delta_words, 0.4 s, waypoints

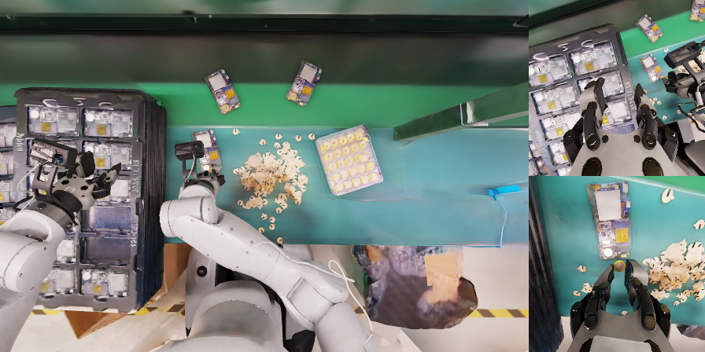R -162 801 -7, -1 93 37, 99 -5 15, 18. L -362 618 14, 19 75 64, 96 -1 -28, 49. Camera 854, -1 100 -2, 100 1 0

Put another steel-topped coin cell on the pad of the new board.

R left 15 down 4 near 3 cw 1 close 12 L left 7 up 3 near 3 tipaway 0 open 1
